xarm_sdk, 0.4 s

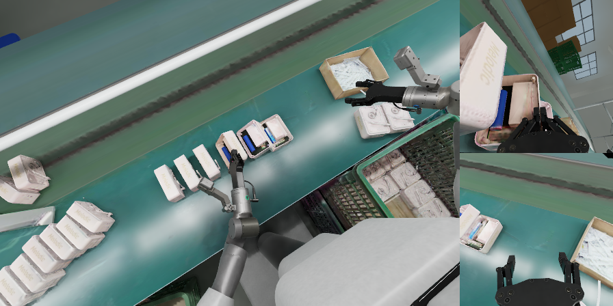R 355 -434 202, 73 31 -61, 37 -93 -3, 72. L 405 -4 104, 90 -40 -16, -1 -40 92, 2. Camera 218 123 815, 26 -15 -95, -51 -86 0
right.set_servo_cartesian([354.7, -434.3, 201.8, -177.1, -52.4, 19.6])
right.set_gripper_position(850)
left.set_servo_cartesian([405.0, -3.9, 104.0, 100.1, -21.5, 62.2])
left.set_gripper_position(26)

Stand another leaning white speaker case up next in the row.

left.set_servo_cartesian([410.8, 26.0, 96.4, 93.3, -7.4, 64.8])
left.set_gripper_position(0)
